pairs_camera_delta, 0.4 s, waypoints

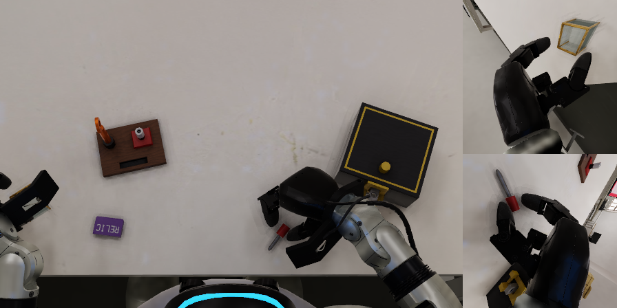R 85 120 872, -22 59 77, -79 -57 22, 23, tips 5 70 130, 3 102 127, -40 44 61. L -344 75 844, 21 18 96, 58 77 -27, 57, tips -6 -52 133, -7 -119 135, -41 -42 56. Camera 874, -1 -34 -94

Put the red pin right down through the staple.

R: position x=+1 y=+3 z=+2 rotation rx=+0.0 ry=+0.5 rz=-0.2 grip=-23 thumb thumb_x=+1 thumb_y=+6 thumb_z=-2 index index_x=+1 index_y=-5 index_z=-2 | L: position x=+0 y=+0 z=+0 grip=-3 thumb thumb_x=+0 thumb_y=+1 thumb_z=+0 index index_x=+0 index_y=-1 index_z=+0
